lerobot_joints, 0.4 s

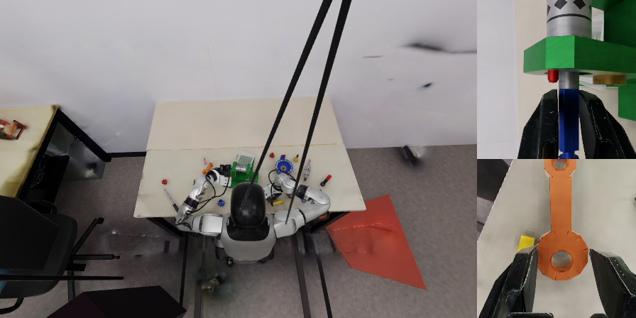R joints -55 -72 60 -32 8 24 70, 198 -123 55, -12 21 -97, 85 53 1, 37. L joints -18 51 -9 -24 20 -3 -43, 323 92 137, 65 -64 -41, -48 7 -87, 13. Camera -179 24 1119, 49 2 -87, 1 -100 -1
{"right_j1.pos": -55.4, "right_j2.pos": -72.5, "right_j3.pos": 59.7, "right_j4.pos": -32.3, "right_j5.pos": 7.8, "right_j6.pos": 23.7, "right_j7.pos": 70.0, "right_grip.pos": 46, "left_j1.pos": -17.9, "left_j2.pos": 50.8, "left_j3.pos": -8.7, "left_j4.pos": -23.9, "left_j5.pos": 20.0, "left_j6.pos": -3.5, "left_j7.pos": -43.1, "left_grip.pos": 16}

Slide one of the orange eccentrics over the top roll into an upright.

{"right_j1.pos": -53.7, "right_j2.pos": -71.7, "right_j3.pos": 48.9, "right_j4.pos": -34.9, "right_j5.pos": 24.8, "right_j6.pos": 38.1, "right_j7.pos": 61.8, "right_grip.pos": 0, "left_j1.pos": -17.7, "left_j2.pos": 50.9, "left_j3.pos": -9.0, "left_j4.pos": -24.0, "left_j5.pos": 19.8, "left_j6.pos": -4.3, "left_j7.pos": -43.0, "left_grip.pos": 0}
